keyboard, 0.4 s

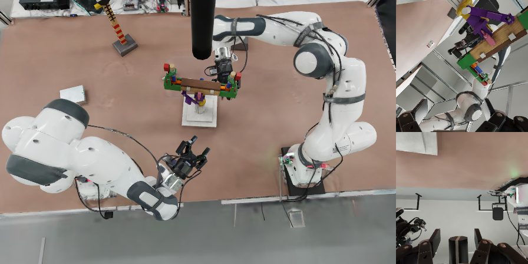R 145 956 462, 16 29 -95, 98 4 17, 54. L 17 903 229, 63 -11 77, -60 -70 39, 84. Camera 1164, 0 96 29, 100 0 0

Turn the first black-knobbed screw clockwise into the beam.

R> d1 k1 e23
